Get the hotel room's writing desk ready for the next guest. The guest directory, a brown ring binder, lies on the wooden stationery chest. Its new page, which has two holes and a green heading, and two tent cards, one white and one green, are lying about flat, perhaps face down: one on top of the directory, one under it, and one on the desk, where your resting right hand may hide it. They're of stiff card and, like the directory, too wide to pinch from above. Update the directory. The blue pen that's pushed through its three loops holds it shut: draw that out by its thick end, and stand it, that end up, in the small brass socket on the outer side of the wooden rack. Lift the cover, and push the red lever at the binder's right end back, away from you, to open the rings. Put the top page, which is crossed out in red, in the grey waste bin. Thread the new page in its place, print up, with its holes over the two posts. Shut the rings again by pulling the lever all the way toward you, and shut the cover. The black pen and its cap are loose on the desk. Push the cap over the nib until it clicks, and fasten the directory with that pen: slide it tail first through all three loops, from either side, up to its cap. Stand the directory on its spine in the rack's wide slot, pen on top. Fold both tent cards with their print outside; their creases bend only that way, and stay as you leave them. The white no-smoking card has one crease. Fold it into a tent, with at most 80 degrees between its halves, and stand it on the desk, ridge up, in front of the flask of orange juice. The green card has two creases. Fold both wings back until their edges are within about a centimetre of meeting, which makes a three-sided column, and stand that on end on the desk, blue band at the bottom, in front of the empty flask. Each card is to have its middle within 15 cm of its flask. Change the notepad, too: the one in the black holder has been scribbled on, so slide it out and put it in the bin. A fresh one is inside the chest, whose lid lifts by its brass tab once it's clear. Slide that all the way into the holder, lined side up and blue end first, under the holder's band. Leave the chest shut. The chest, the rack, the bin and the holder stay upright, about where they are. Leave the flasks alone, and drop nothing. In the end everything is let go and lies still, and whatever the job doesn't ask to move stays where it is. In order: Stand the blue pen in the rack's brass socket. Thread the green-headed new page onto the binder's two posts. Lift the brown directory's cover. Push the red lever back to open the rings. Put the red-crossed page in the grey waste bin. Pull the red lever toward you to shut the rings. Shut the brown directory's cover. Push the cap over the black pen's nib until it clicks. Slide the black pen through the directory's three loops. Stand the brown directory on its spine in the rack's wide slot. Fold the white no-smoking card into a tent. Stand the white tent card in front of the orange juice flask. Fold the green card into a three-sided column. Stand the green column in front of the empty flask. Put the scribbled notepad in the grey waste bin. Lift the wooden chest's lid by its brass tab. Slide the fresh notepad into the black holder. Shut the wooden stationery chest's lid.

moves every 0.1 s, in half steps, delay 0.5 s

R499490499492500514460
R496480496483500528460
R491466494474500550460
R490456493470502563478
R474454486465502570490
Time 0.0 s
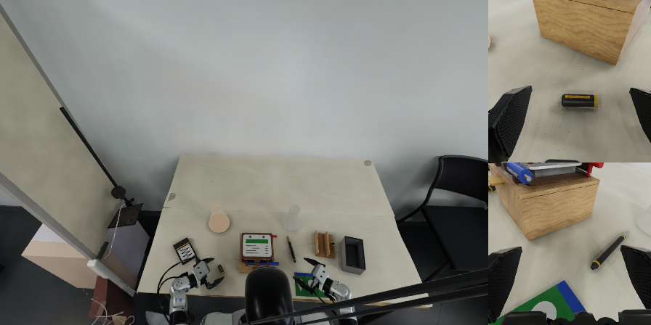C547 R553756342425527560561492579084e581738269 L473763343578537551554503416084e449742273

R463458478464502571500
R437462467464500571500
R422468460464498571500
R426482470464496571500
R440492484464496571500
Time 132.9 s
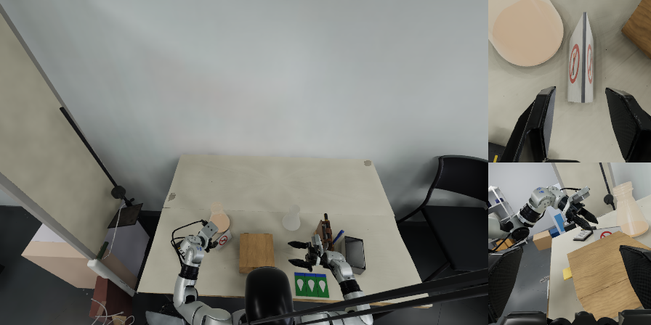C547 R541731346402495518515535592082e590726292 L466755369541579545573501432042e448731307

R540546456529522422500 L499492501
R529540464523518419500 L499496501
R526540467520516419500
R524538470516516418500
R524538470515516416500
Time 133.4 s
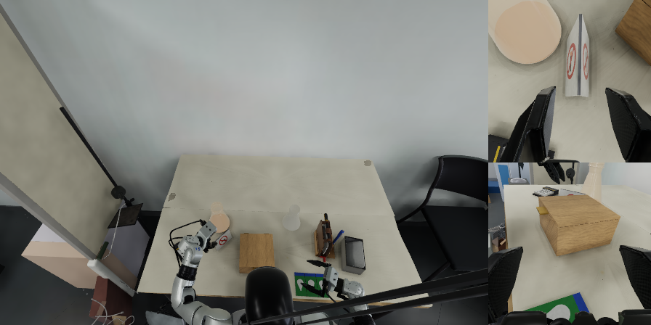C547 R557745332412520544542487590082e591724269 L466752368542579545573500431042e447729306

R522538469512518416500
R525538469510518415500
R524540467510518415500
R522540466509518416500
R515554481506512439500
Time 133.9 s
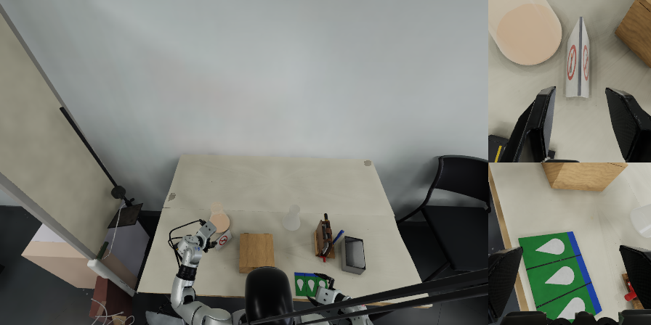C547 R563754324443556560535450579082e586717254 L465752368542578545573500432042e447729306

R507568496502506460500
R500566500497502483500e475550506
R500560492493502493500e477534503
R498536487493500499500
R497520483493500499500
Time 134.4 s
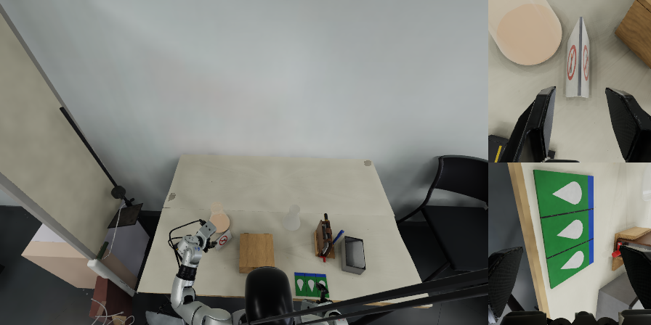C547 R568763319491570571509430571082e576717244 L465752368542578545573500432042e447729306

R496508484
R497504486
R497504486
R497504486
R496502490
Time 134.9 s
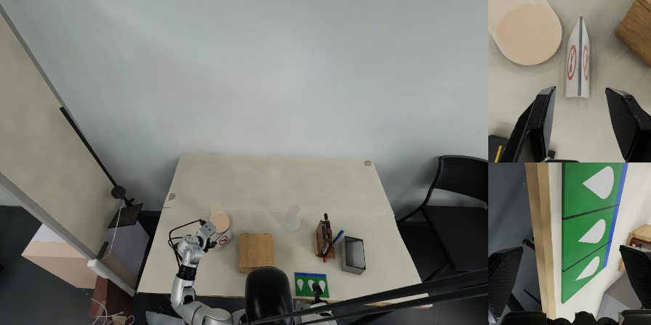C547 R569773322501570572501428570082e571727245 L465752368542578545573500432042e447729306

R496500496
hold
hold
hold
hold
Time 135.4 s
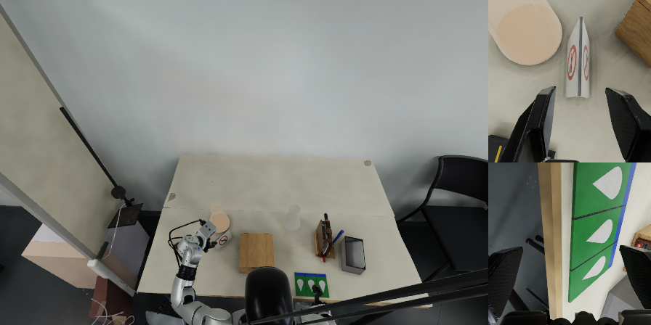C547 R568774320501571571501429571082e571726245 L465752368542578545573500432042e447729306

R499520501
R499540501
R500550500
R500546497
R500528497
R500516494
R501514473
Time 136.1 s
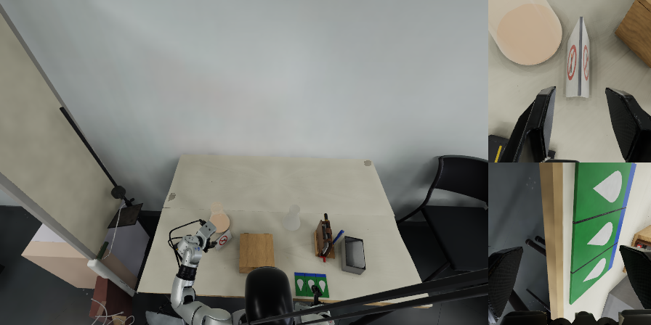C547 R568775320501570571501429570082e570727245 L465752368542578545573500432042e447729306

R500512458494500500500
R498512448493500501500
R498512448493500501500
R497512446493500501500
R497512446494500500500
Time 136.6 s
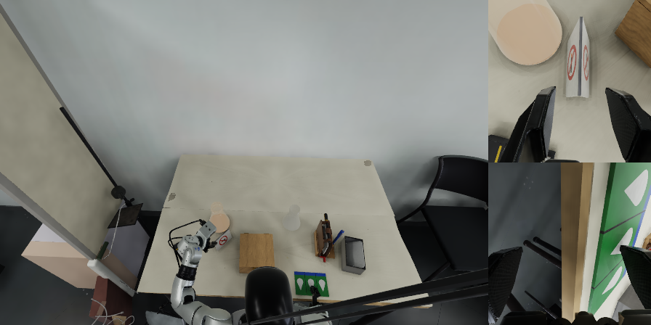C547 R568780321502568573501427568083e570729246 L465752368542578545573500432042e447729306

R498512462494500500500
R500512477494498500500
R500498486493498501500
R498486487493500501500
R499472499523498503500
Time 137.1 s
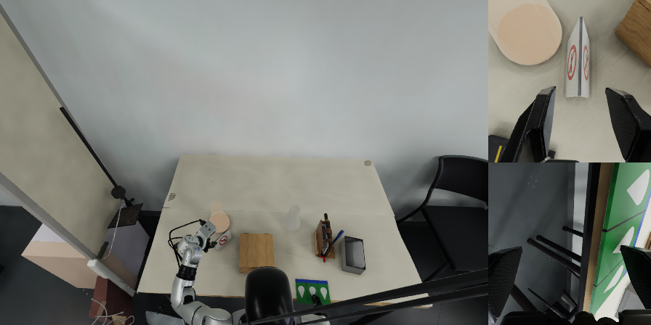C547 R568780312502568573501427568083e568723241 L465752368542578545573500432042e447729306

R499462516558496504500
R500464517576494502500
R500466514579492499500
R497480506551494499500
R499496496521496501500
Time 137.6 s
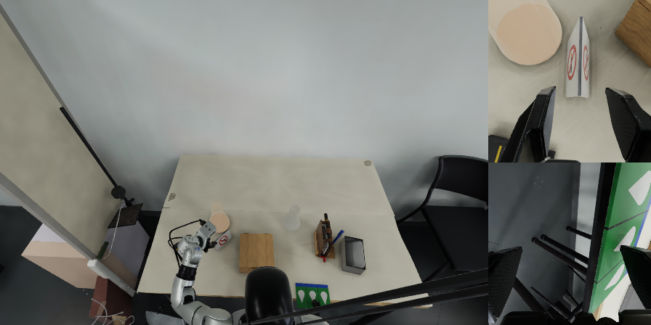C547 R568778309501569573500427569083e567719240 L465752368542578545573500432042e447729306

R500504492
R500506494
R501506496
R500506497
R501504499
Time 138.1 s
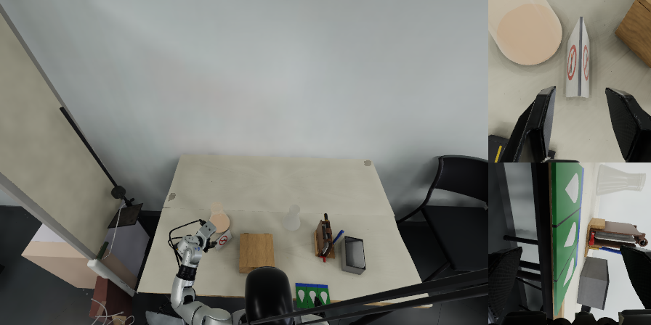C547 R567770313498527596498404527083e565722240 L465752368542578545573500432042e447729306

hold
hold
hold
hold
R499504501514502500460 L514492491516506496493
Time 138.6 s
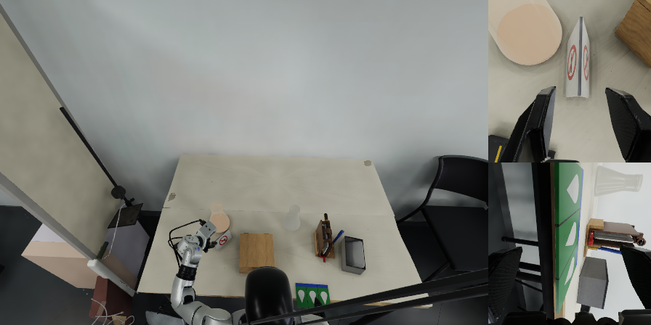C547 R567771312497526597499403526083e565723240 L465752368542578545573500432042e447729306

R497506503530502501460 L527486484531514491493
R496510501538502501460 L548472474554526485500
R496510496538502501460 L558456472569532484500
R496508493524500501463 L563448470579536482500
R496508493508500500480 L563444467582536482500
R497502494 L563446464582536482500
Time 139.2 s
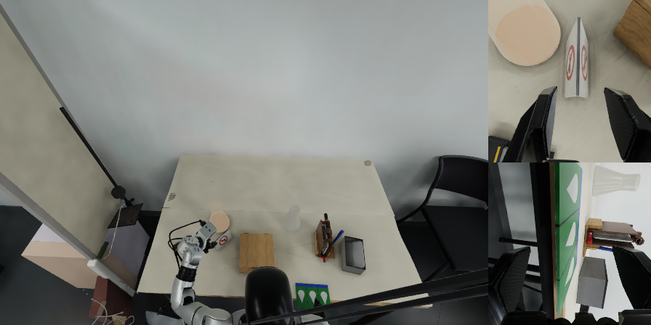C547 R567771313497521598499402521059e565724241 L466752367544576547572501430038e447731304

R496500499 L565450460580536481500
L567454457580538481500
L567460454578538481500
L567462451576538479500
L572466447573540479500
